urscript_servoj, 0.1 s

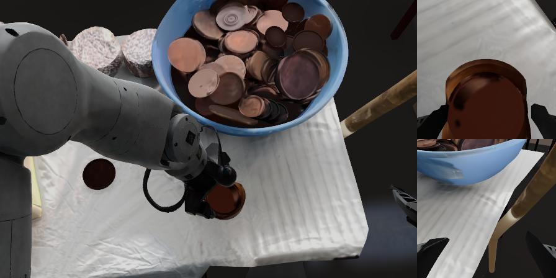R joints -125 -79 152 -121 -1 28 82, 251 -400 161, 73 32 -60, 39 -92 -2, 82. L joints 159 98 -112 -96 -83 -11 -19, 291 -59 41, -20 -37 -91, -89 45 1, 81. Camera 98 -4 812, 39 -5 -92, -13 -99 0
servoj([-2.1787, -1.3733, 2.6526, -2.1035, -0.0243, 0.4893, 1.4283]) # right
rq_move(0) # right
servoj([2.7733, 1.7151, -1.9507, -1.6803, -1.4405, -0.1889, -0.3366]) # left
rq_move(3) # left

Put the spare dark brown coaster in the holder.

servoj([2.7652, 1.7157, -1.9540, -1.6823, -1.4451, -0.1858, -0.3407]) # left
rq_move(0) # left
